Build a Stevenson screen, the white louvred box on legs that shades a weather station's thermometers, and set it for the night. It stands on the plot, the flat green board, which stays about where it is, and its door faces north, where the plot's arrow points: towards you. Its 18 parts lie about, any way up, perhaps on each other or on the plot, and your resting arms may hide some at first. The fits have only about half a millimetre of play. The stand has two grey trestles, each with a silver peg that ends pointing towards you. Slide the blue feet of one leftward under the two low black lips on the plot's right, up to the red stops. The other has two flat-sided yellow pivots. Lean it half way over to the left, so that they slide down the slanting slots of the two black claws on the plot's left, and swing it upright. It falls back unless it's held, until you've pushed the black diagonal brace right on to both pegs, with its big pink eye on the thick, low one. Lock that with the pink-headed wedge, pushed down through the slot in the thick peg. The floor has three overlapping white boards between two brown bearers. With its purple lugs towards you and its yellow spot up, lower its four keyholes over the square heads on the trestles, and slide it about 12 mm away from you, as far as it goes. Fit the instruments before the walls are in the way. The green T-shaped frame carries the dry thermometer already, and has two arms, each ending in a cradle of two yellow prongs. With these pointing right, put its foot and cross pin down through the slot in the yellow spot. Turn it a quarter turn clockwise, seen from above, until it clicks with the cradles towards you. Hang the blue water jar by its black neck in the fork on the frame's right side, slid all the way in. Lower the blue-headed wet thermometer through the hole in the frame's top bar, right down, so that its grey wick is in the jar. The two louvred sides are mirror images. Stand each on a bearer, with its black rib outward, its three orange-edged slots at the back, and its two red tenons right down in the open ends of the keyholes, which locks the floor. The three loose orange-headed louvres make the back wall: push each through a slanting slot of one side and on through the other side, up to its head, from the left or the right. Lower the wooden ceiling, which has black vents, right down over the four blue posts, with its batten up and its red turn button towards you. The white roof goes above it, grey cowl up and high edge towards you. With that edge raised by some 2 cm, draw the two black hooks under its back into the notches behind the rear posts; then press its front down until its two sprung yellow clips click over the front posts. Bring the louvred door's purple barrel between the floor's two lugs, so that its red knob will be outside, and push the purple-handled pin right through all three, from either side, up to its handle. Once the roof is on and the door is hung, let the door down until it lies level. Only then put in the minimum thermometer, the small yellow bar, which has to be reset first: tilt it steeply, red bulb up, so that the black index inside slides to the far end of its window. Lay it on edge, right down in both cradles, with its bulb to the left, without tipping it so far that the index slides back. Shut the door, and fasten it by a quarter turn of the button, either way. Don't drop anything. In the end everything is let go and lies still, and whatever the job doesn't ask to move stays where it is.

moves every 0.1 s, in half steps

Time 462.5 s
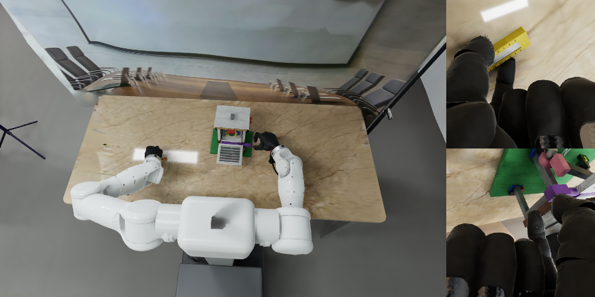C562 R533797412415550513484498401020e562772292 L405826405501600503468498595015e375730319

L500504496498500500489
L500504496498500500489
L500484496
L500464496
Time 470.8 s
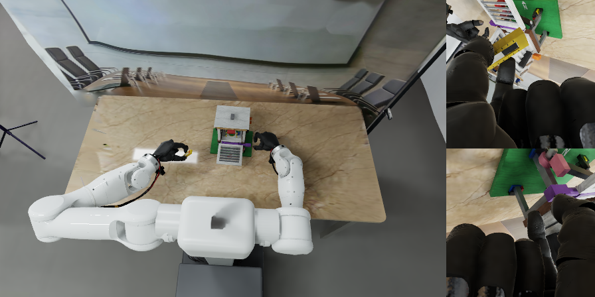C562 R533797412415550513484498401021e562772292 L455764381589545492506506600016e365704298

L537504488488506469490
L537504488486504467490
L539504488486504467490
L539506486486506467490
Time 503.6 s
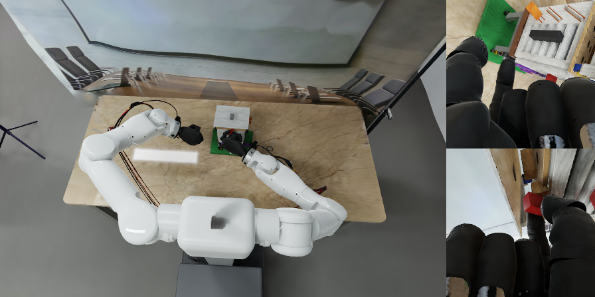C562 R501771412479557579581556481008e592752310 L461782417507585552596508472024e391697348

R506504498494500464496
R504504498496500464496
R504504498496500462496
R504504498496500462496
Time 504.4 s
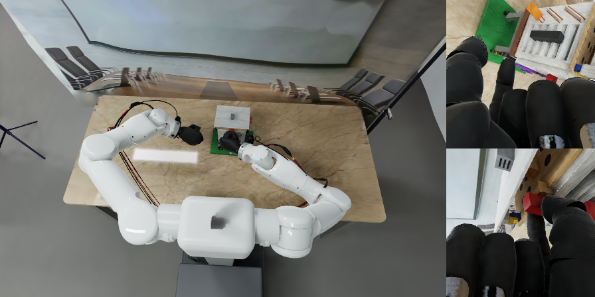C562 R502772412510564576597509479008e594745318 L461782417507585552596508472024e391697348

R502504500497500480496e491502511
R502504498497502484496e492504508
R504504498497502486496
R504504498497500484496
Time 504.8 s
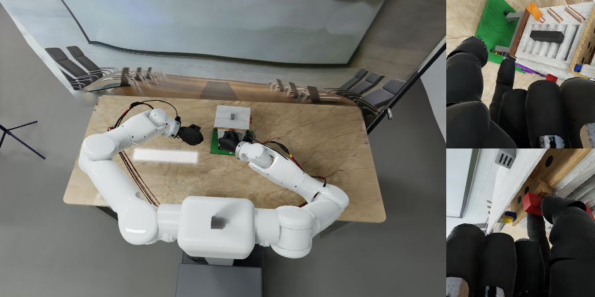C562 R503772412518564575598497479008e592745321 L461782417507585552596508472024e391697348

R502504498497500482497
R502504498497500482497
R502504498499500490497
R502504500
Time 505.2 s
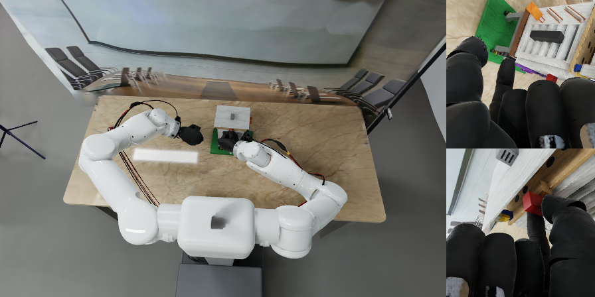C562 R503772412523562575597489479008e591744323 L461782417507585552596508472024e391697348

R502504500
R504504498
R504504498
R502504500
R502504500
R504504498
R504504498
R502504500
R502504500
R504504498
R504504498
R502504500
R504504500
R504504498
R502504498
R504504500
R504504500
R502504498
R502504498
R504504500
R504504500
R502504498
R502504498
R504500500498500500514
R502496500498500500507
R502494500498500500513
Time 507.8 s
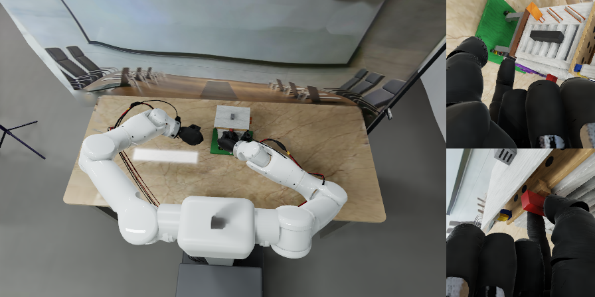C562 R503772412524563574597488479013e591744323 L461782417507585552596508472024e391697348

R502488502500500500510
R499490476500500500505
R495494452
R511504447
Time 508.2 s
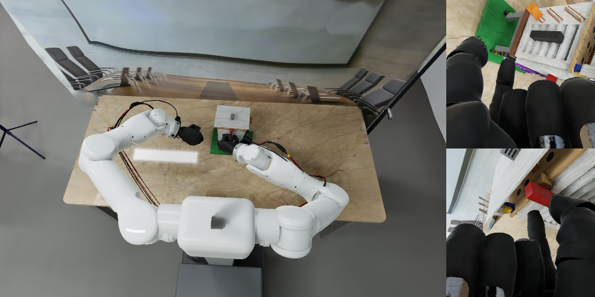C562 R503770406524563574597488479018e593744321 L461782417507585552596508472024e391697348

R528506458498498498500
R553506483496498494500
R564504498494496494500
R575504510496498492500
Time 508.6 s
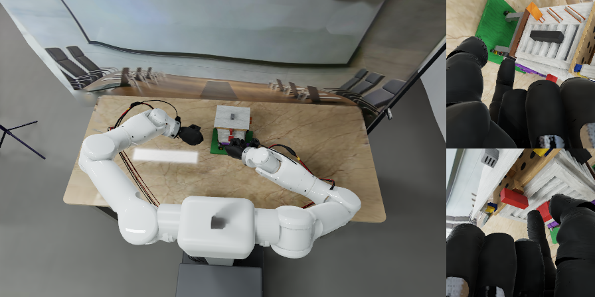C562 R513772403524565573597484482018e600738315 L461782417507585552596508472024e391697348

R575502512496498492500
R575504510496498492500
R569502510498500494500
R546500507
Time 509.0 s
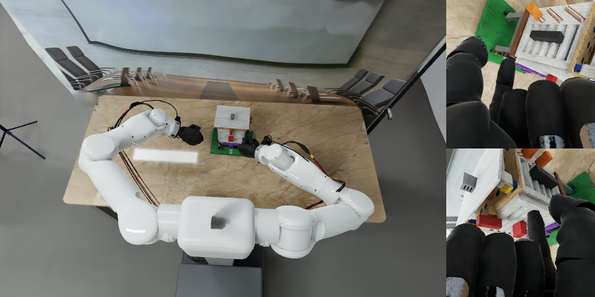C562 R526774404526566571597479484018e606731310 L461782417507585552596508472024e391697348

R536500506498498496500
R536500506
R538498508500500496500
R530500504
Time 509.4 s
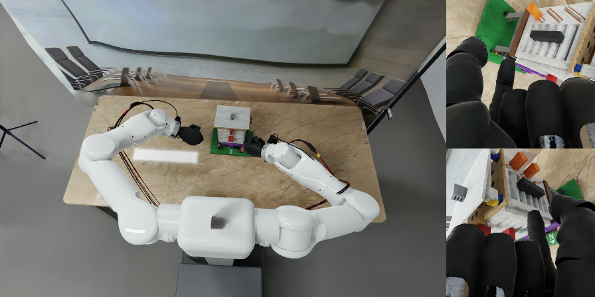C562 R533774405526566570596477486018e608728308 L461782417507585552596508472024e391697348

R522498505498500498500
R520500503
R518496503
R516498503500500498500
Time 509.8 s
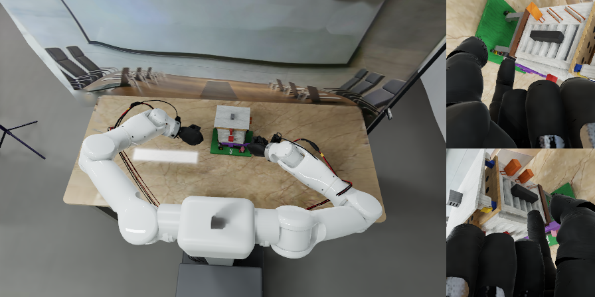C562 R536775405527567570596476486018e609726307 L461782417507585552596508472024e391697348

R516500503
R516498503
R512498501
R504498502
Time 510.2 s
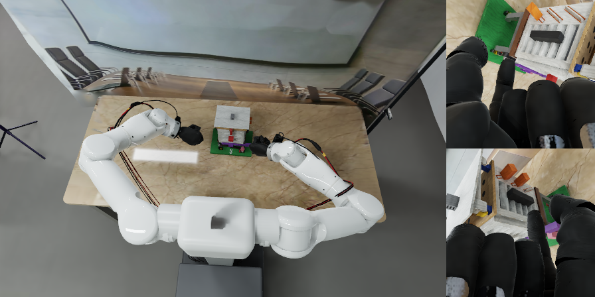C562 R538775406527567569596475486018e610726306 L461782417507585552596508472024e391697348

hold
hold
hold
hold
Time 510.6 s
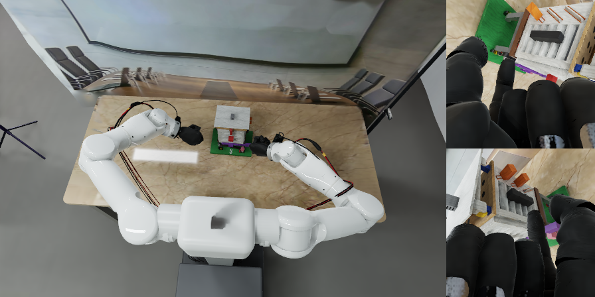C562 R539775406527567569596475486019e610726306 L461782417507585552596508472024e391697348

hold
hold
hold
hold
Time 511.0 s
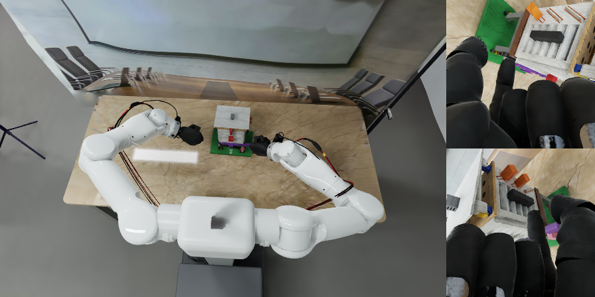C562 R539775406527566570596475486019e610726306 L461782417507585552596508472024e391697348

hold
hold
hold
hold
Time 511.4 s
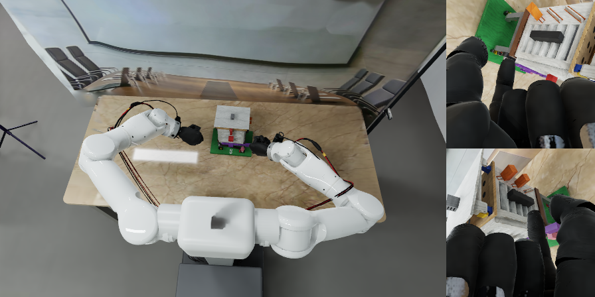C562 R539775406527566570596475486019e610726306 L461782417507585552596508472024e391697348

done
